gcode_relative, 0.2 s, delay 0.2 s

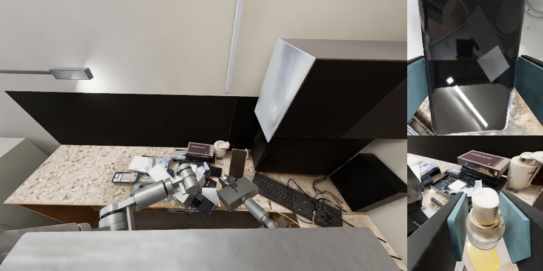R 408 -114 136, 80 43 -41, 47 -88 0, 26. L 356 29 42, 2 -11 -99, -82 57 -7, 74. Base. Camera 72 1 774, 71 -2 -70, -2 -100 2

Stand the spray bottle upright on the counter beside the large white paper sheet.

T1 G91 G1 X0.3 Y-0.3 Z1.3 A0.0 B0.0 C0.0 S19.7
T2 G91 G1 X0.1 Y-0.5 Z2.4 A-0.1 B-0.1 C0.0 S66.7
